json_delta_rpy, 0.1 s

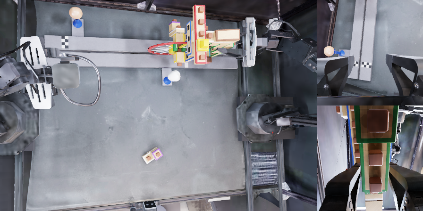R 241 -188 226, -2 98 -21, -100 -4 -8, 31. L 131 270 248, 30 -50 -81, -95 -12 -28, 50. Camera -4 197 870, 7 -27 -96, -2 -96 27

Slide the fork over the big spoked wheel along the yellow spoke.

{"right": {"position": {"x": 2.2, "y": -0.1, "z": 0.3}, "rotation": {"roll": 0.3, "pitch": 0.6, "yaw": 0.0}, "grip": 0.00}, "left": {"grip": 0.79}}
